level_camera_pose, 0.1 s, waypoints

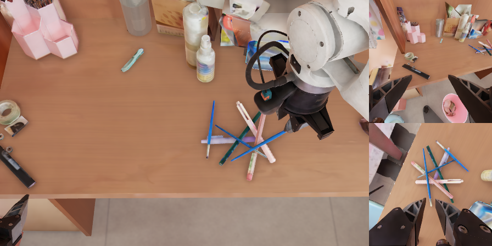R 151 637 343, -7 100 3, -43 -6 90, 19. L -304 604 202, 21 59 78, 96 1 -27, 80. Camera 703, -3 88 47, 100 4 0
R538659336493600503457494590019 L424651300521559578596501473080

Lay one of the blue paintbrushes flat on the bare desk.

R537659336500600500445500584020
